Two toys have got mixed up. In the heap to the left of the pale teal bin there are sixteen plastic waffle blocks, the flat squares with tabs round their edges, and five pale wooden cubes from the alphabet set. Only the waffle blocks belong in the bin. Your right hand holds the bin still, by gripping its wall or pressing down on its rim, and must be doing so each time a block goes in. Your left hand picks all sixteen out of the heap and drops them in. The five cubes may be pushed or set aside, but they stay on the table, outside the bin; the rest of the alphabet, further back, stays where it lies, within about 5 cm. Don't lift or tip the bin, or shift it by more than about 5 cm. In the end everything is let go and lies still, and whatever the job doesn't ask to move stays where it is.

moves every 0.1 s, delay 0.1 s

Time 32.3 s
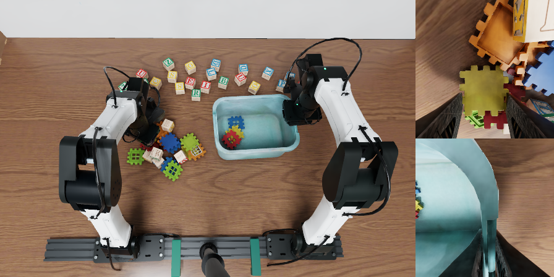C570 R571701338499600498600501507013 L454718329499600495587498451049

L523423515514499493490
L546421519519498490490
L566430516518497488490
L580443510515497486490
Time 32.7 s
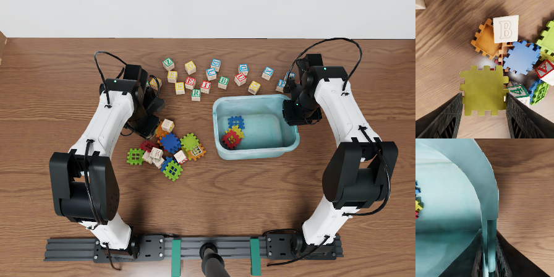C570 R571701338499600498600501507013 L460701331503600503587499450049

L581449506513495486490
L581451506513493486490
L582451506514493485490
L584462507512493486490
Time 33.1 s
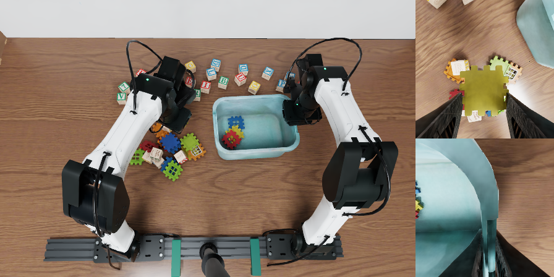C570 R571701338499600498600501507013 L485690334513598514586496449049

L585473506510493488490
L579491506505493492490
L572506505502493496490
L556510506502493497490
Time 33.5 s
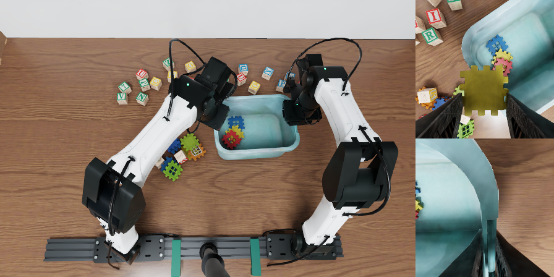C570 R571701338499600498600501507013 L512685335522595523586492450049

L544507506503494497490
L526497505503495498490
L515489505504496498490
L509486504504497498490
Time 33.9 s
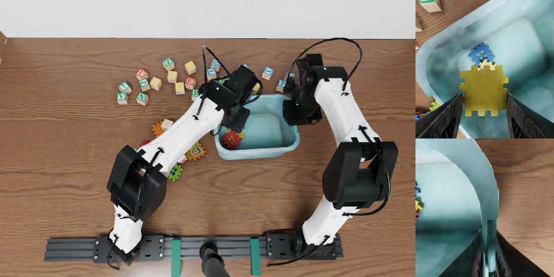C570 R571701338499600498600501507013 L524692336521595523588492453049

L508486503503498498490
L509486502503499497490
L508487501503499498490
L506491499
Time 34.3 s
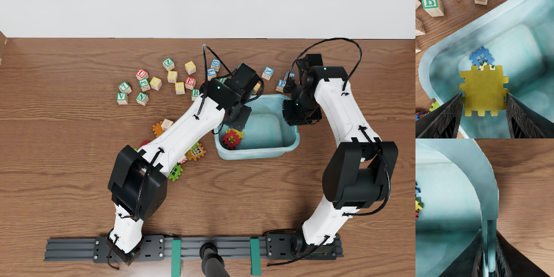C570 R571701338499600498600501507013 L525690337522594525588492454049

L504493500
L501496500
L499498500
hold
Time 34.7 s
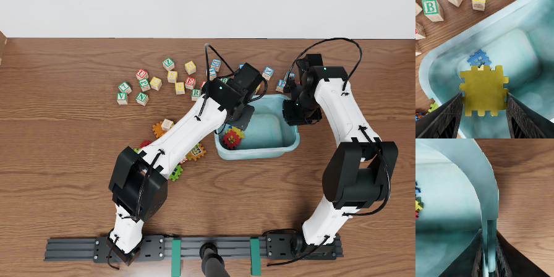C570 R571701338499600498600501507013 L526688337522594526589492454049

hold
hold
hold
L490495499500501499517
L481490499500501499517
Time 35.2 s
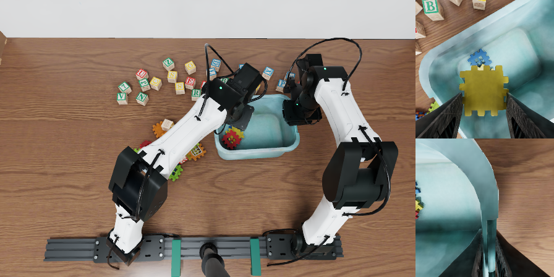C570 R571701338499600498600501507013 L526689337522594526589492455051

L460485496497500502512
L440480494493500505500
L426485495491499507500
L423492497490500507500
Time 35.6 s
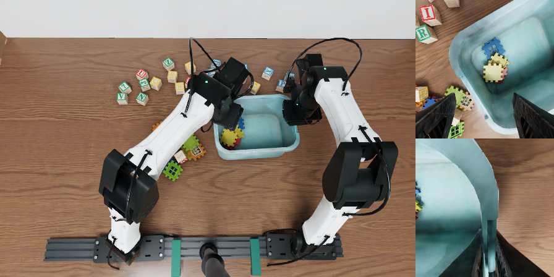C570 R571701338499600498600501507013 L513685336515597521590495458065

L426510503490502507500
L429526506488503507500
L437539509487503508500
L445548511486503508500
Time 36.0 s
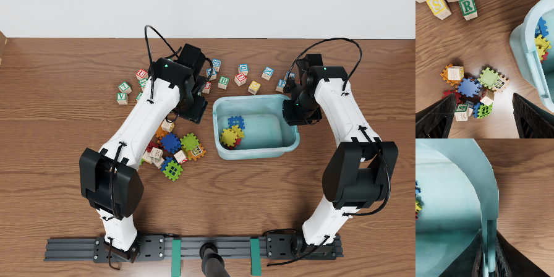C570 R571701338499600498600501507013 L488686339506599512593498462065

L457550509487504507500
L465544506490504505500
L478527501494504503500
L488516499496503502500
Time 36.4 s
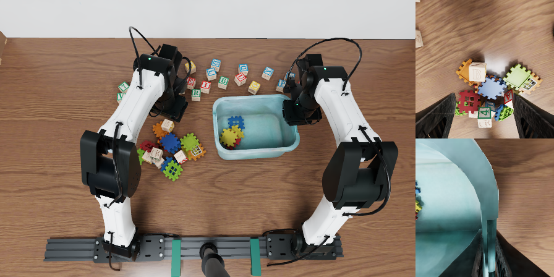C570 R571701338499600498600501507013 L475698343501600501593500462065

L494512497497503501500
L495512497497502501500
L495512497497501500500
L495512497497501500500
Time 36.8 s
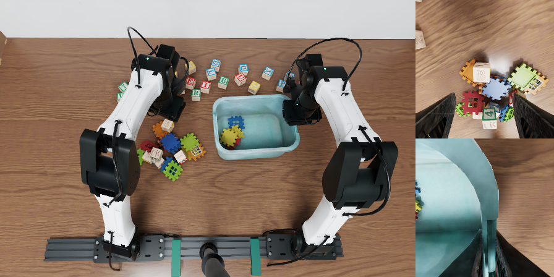C570 R571701338499600498600501507013 L473699343500600500592500460065

L496510497
L497507498
L500503499
hold
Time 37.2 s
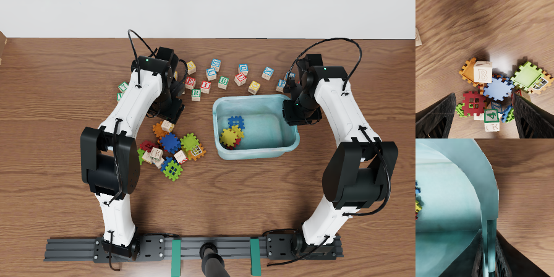C570 R571701338499600498600501507013 L472702342499600498591500459065

hold
hold
hold
L500513502500499500488
L501526504500498500488
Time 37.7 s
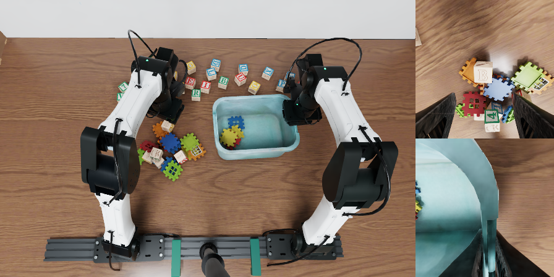C570 R571701338499600498600501507013 L472702342499600498591500459062

L500533501499498501494
L499534497498498501500
L499526497
L500519498
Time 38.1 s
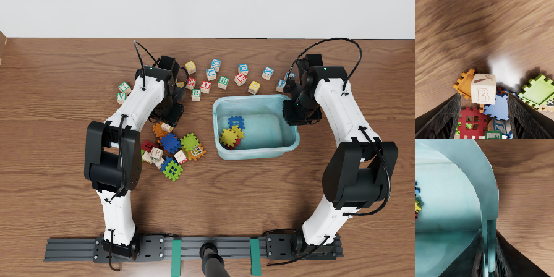C570 R571701338499600498600501507013 L472713343499600499591500459054

L500513499
L500510499
L500506499
L500505499
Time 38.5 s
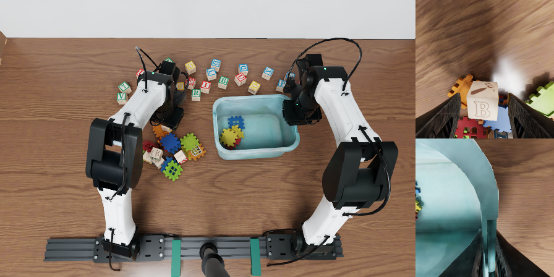C570 R571701338499600498600501507013 L472717343499600498591500459054

L500503499
hold
hold
hold
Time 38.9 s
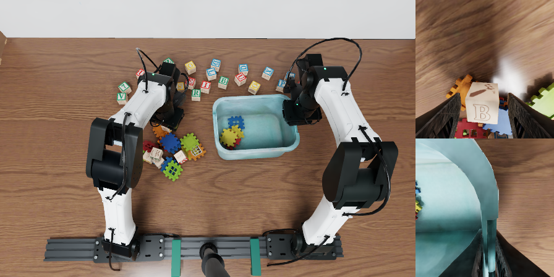C570 R571701338499600498600501507013 L472718343499600498591500459054

hold
L501501500500499500470
L501501500499499500470
L501500500499500500485
L501498500500500500491
